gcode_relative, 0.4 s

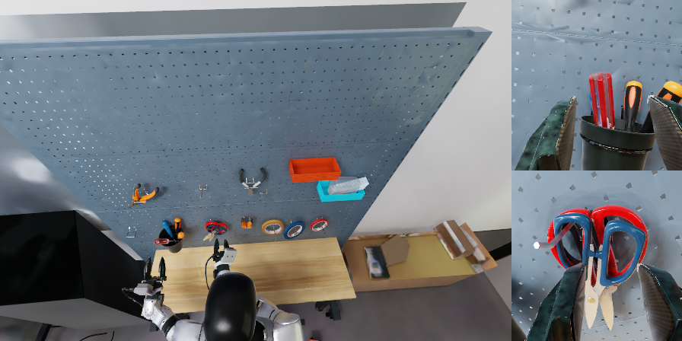R 332 92 255, 99 16 -4, 12 -88 -46, 36. L 248 332 289, 88 0 48, -3 -100 6, 45. Camera -47 -51 1145, 66 -1 -75, -2 -100 -1

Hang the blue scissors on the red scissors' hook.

T1 G91 G1 X-13.0 Y-12.3 Z12.4 A-0.1 B0.0 C0.1 S37.4
T2 G91 G1 X0.0 Y0.0 Z0.0 A0.0 B0.0 C0.0 S46.1
